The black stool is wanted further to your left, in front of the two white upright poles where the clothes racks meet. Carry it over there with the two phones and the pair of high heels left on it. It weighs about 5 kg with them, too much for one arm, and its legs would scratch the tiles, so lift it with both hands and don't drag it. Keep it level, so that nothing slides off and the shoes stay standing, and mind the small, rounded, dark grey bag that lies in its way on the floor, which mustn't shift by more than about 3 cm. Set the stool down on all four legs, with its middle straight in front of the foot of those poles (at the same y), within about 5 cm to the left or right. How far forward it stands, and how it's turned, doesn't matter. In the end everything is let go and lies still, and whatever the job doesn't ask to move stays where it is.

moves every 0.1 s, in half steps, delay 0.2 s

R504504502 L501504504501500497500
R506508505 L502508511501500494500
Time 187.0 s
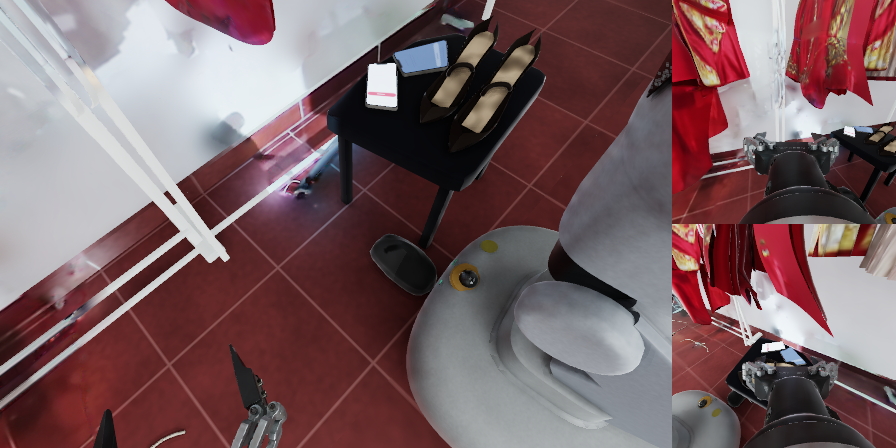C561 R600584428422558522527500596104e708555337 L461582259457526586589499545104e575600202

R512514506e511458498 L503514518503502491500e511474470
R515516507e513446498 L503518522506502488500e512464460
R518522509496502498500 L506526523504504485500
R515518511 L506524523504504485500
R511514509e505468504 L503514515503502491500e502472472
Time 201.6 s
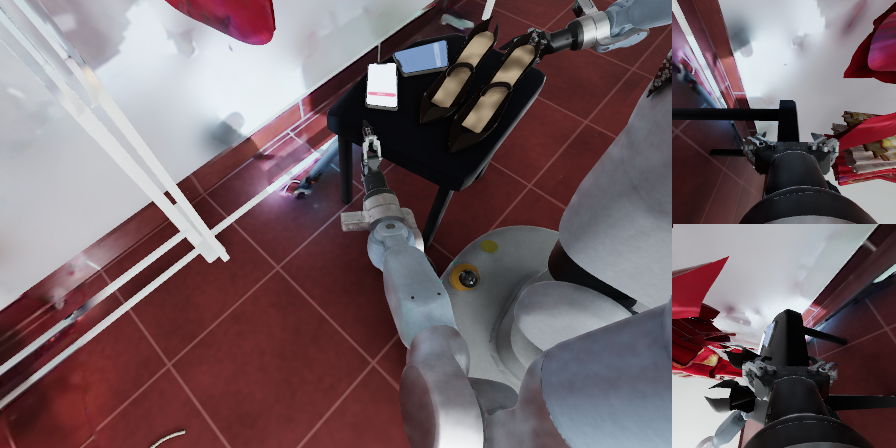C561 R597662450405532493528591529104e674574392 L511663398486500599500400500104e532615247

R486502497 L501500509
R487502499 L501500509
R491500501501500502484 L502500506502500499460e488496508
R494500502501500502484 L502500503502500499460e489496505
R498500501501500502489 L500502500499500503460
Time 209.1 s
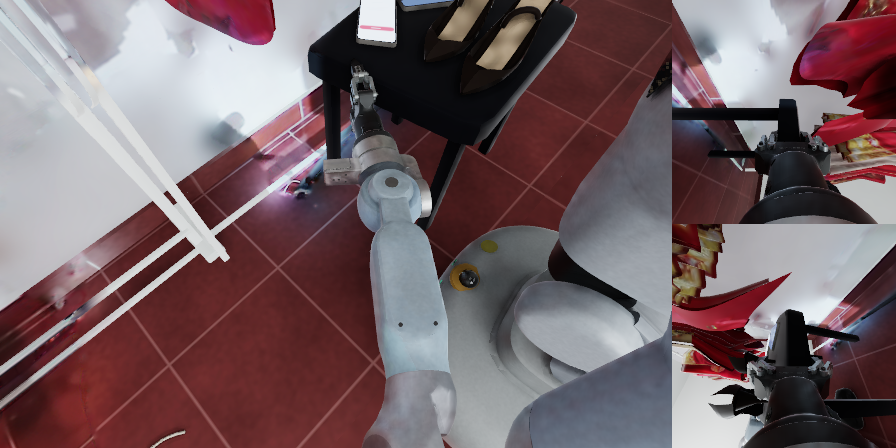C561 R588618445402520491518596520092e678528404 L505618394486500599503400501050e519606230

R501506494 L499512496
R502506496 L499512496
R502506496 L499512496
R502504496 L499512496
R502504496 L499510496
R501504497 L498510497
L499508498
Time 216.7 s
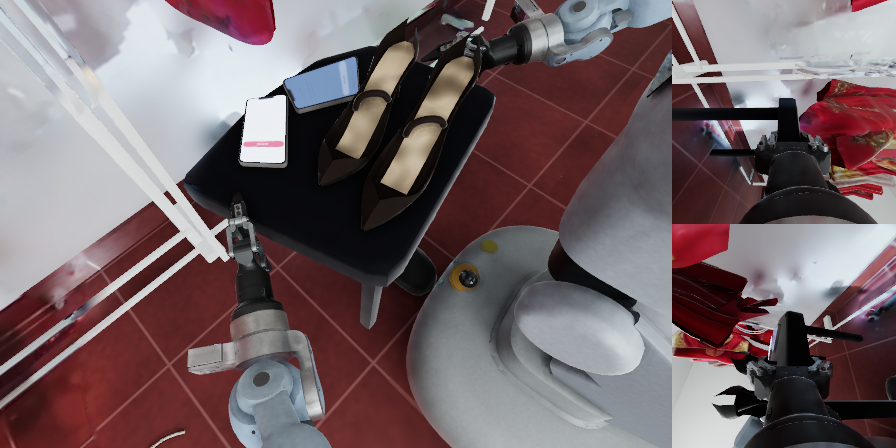C561 R533620387404519479515597518093e682556396 L457621325475502597502400503050e516571188

R467486467499492506500 L474490469502492499490
R466484468499492506500 L472488471503492501490
R465484471499492503500 L474490469504492499490
R467484469498492504500 L476490468504494499490
R473484472499494506500 L479490476503494501490
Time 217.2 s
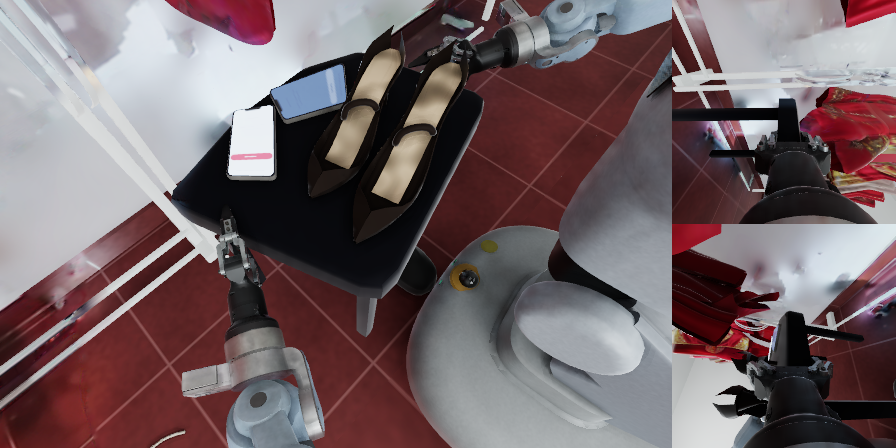C561 R527620383405519475514597518093e680563394 L454622319471502596502400503050e518569185

R472486473499494506500 L479488476502494499490
R468486471499492503500 L478490472502492499490
R465482471501492504500 L476488468504492499490e508490490
R463480472499492506500e477540492 L476486468504492499490e509492492
R463484472499492506500e475542493 L476488468503492501490
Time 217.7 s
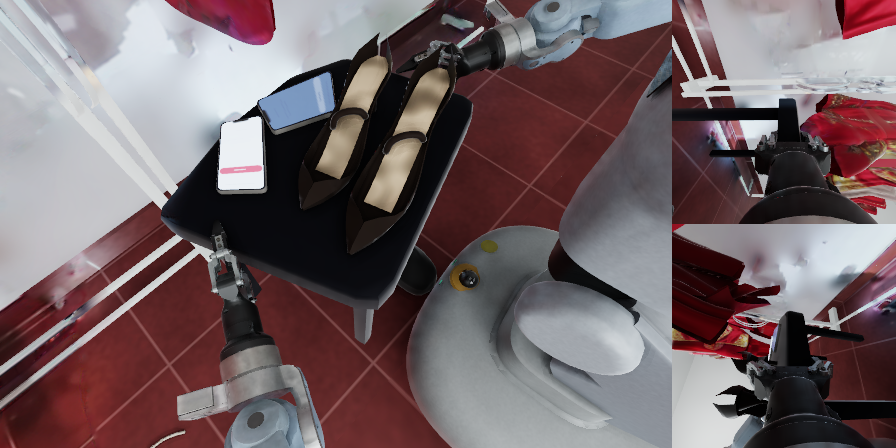C561 R522620381406519471514597518093e676569394 L451623314467503594501400503050e518566184

R463484472499492506500 L476488468503490501490
R463482472498492504500 L476488468503490501490
R470482474498492504500 L479488476503494501490
R470482474499492506500 L477486477503494501490
R466482472499492506500 L476488473503492501490
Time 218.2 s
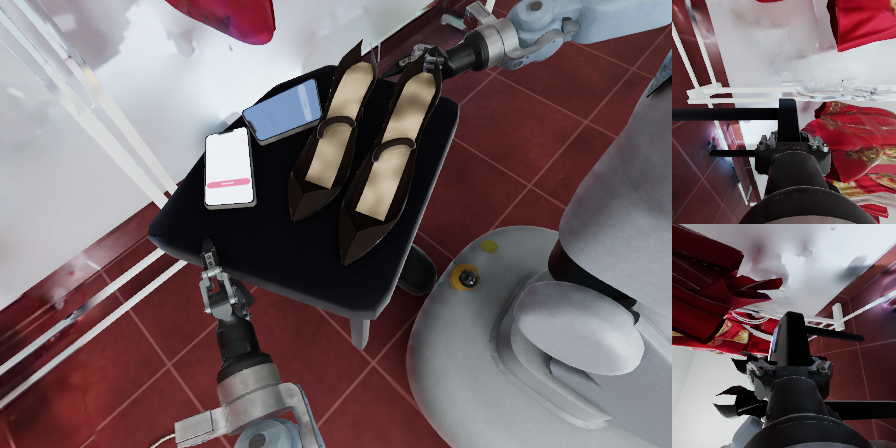C561 R515620378408519466513597519093e671577393 L448623306462502592501400503050e520563182

R462482470498492504500e466516511 L476490468503490501490
R462482470498492504500e464512515 L476490468503490501490
R462480470499490506500 L476486468503492501490
R462480470499490506500 L474486469503492501490
R462482470501492504500 L474488469503492501490e507492493
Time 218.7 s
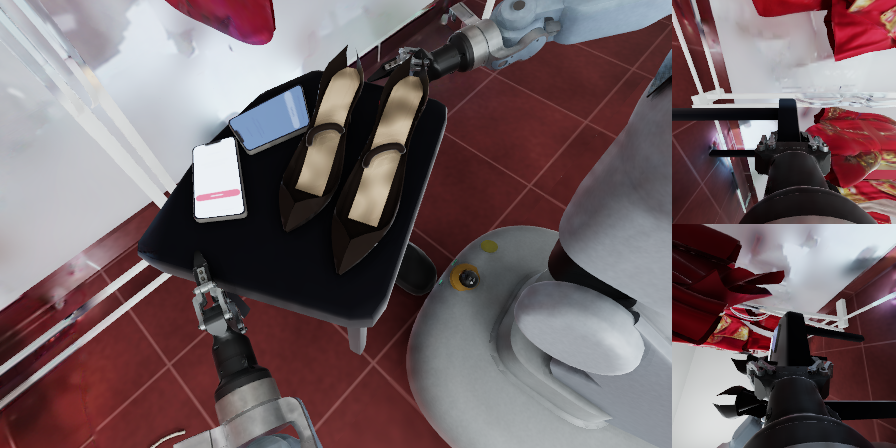C561 R509620375410519461512597520093e664580396 L446623301457502590500400503050e520561180

R471482472499492503500 L477488474503492501490e507496495
R471482472498492504500e468502517 L477490474503492501490
R468482471499492506500e463500521 L476488473504492502490
R464480469499492506500 L474486469504492502490
R463478467497492507500 L473486468502492503490
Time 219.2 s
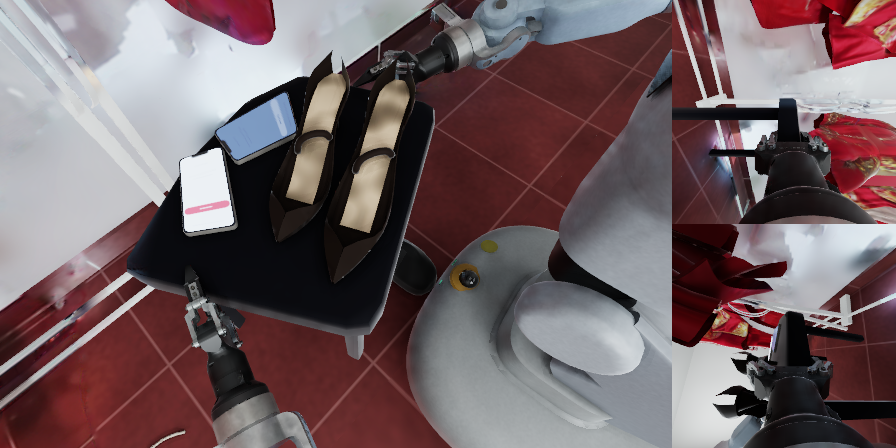C561 R503621373412519457511597521093e658582398 L443623295453503588499400503050e522559179

R462482466498490504500 L473488468501492502490
R462482466498490504500e457504515 L473488468501492502490
R463480467499492506500e458498520 L473488468501490502490
R471478472499494506500 L477486474502492503490
R470480470498494504500 L476488475502494503490e508502497
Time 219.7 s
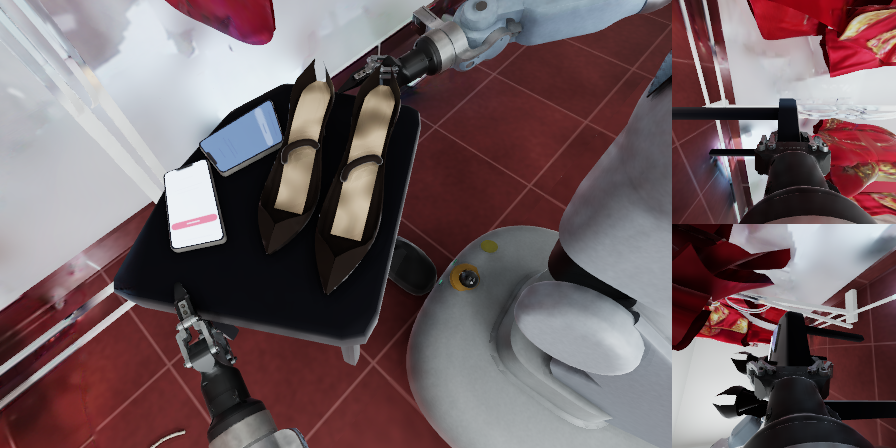C561 R496621370414519453510597521093e650584400 L441623289449503586499400502050e522557178

R467484467498492504500 L473492472504494502490
R465486463499492506500e456502511 L470496467503492501490
R465488463499492506500e457498515 L470496467501492502490
R465484463498492504500 L471492469501492502490
R463482465496492505500 L470490467502492503490
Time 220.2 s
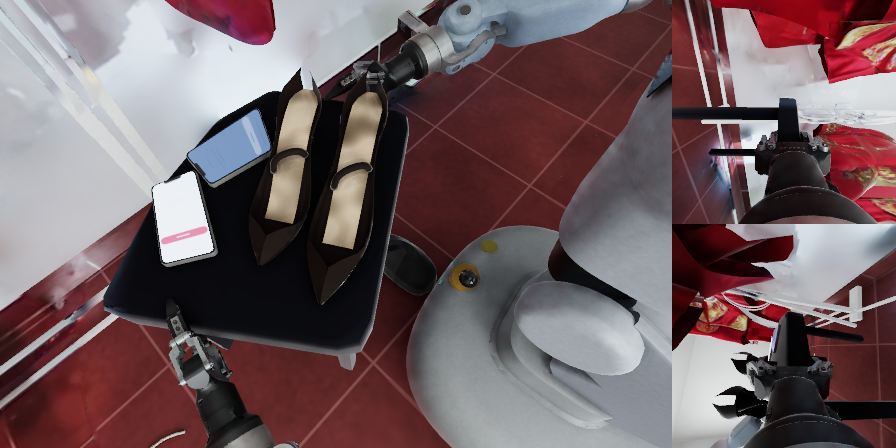C561 R491622367415519450509597521093e643584402 L439624285446502584499400502050e524557177

R465482463499492506500 L470492467502492503490e511506498
R474482467499494506500e466494511 L475492474502494503490e509506499
R477486467498494504500e467490513 L474496477
R473492465498494504500 L473500475501496502490
R468494464499494506500 L470504470501494502490
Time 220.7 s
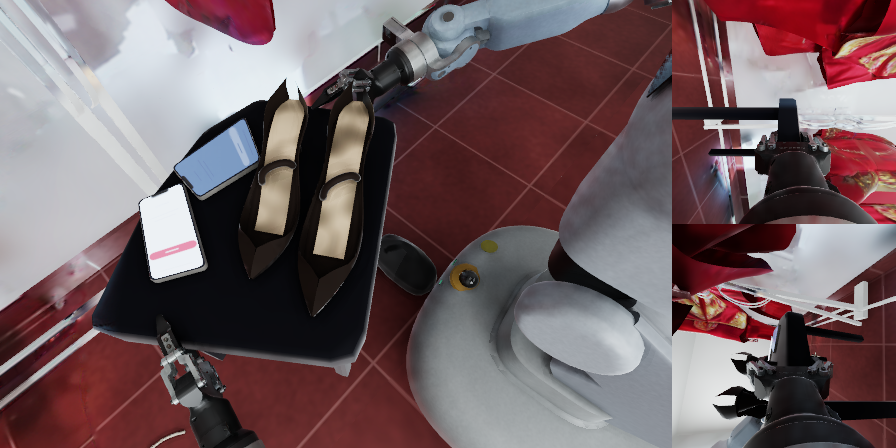C561 R485624363417519447508597521093e636584404 L436626279443502582499400502050e526559177

R469492463499494506500 L470504470502494503490
R477486470498494504500e470494509 L475498478502494503490
R480490470499496506500e471490510 L475500481
R478494469499496506500 L474504479
R478502464498494504500 L473510475
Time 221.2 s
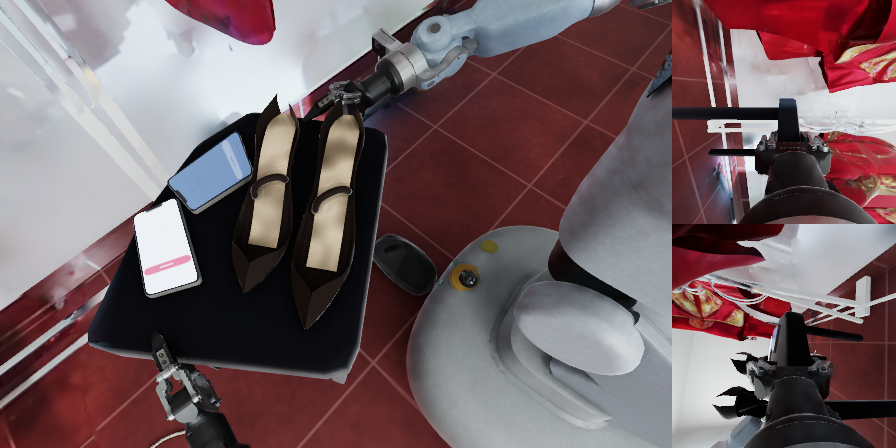C561 R481627360418519445508597521093e630584404 L433629275441502581499400502050e527561177

R479498466499494506500 L474510477
R480498470499496506500 L474510479
R480500470499496506500e471502500 L475510481
R480504470498496504500e470500499 L476514480e507528510
R482498471 L477510482e507522507
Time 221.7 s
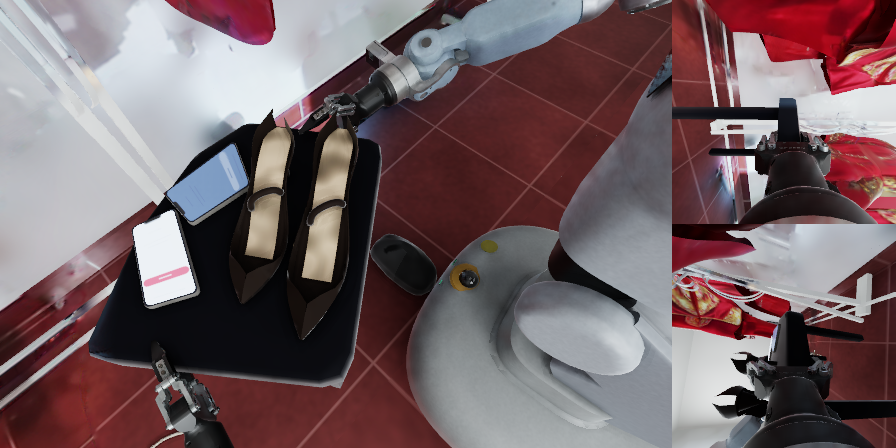C561 R479633358419519445508597522093e626585404 L431634273441502581500400502050e528566179

R483496473497498507500 L476508483
R483498473497498507500 L474510484501494502490
R485506471498496504500 L477516482
R488502469498496504500e477500499 L480512482
R490502471498496504500e477500499 L480510485
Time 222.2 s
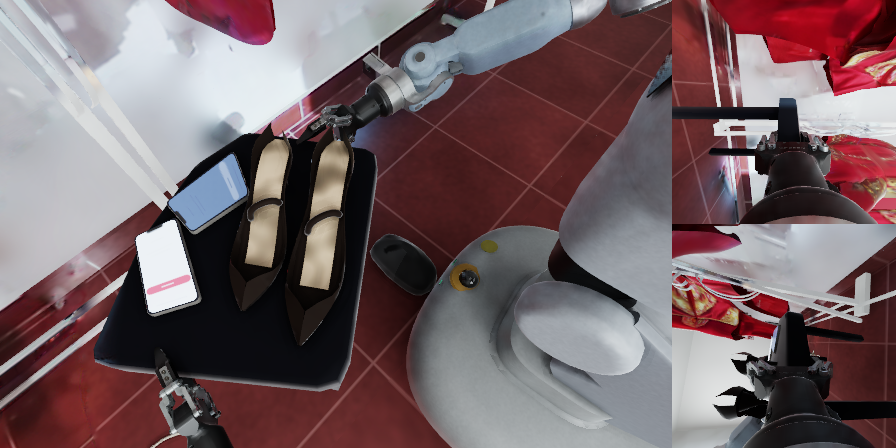C561 R477638357419519445508597522093e622586403 L430640271441502581499400502050e530573182

R486500473499496506500 L478510486
R485504474499496506500 L478514486
R486498473498496504500 L480508485
R489500474498496504500 L481510484
R489504474497496507500 L481512484
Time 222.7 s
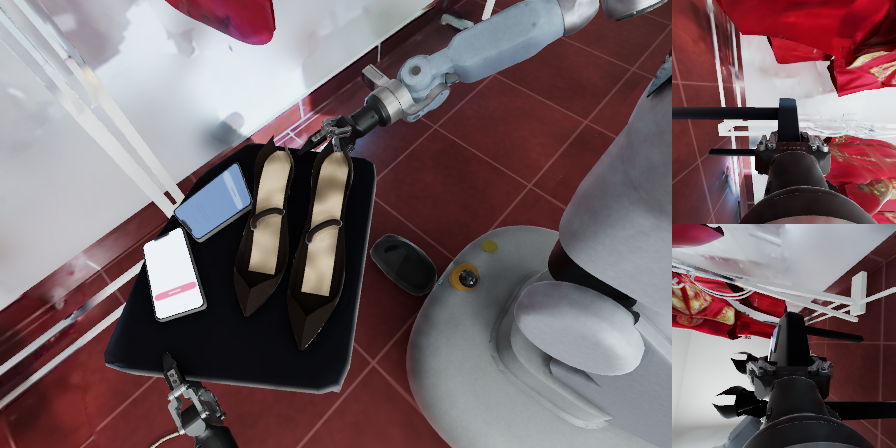C561 R477645357419519445508597522093e619587402 L430647271441502580499400502050e530578185

R488510472496496505500 L481518484
R489504474e478502496 L483512485
R489500474e478500496 L483510485
R486500473499496506500 L480510485
R483504473499496506500 L479514483
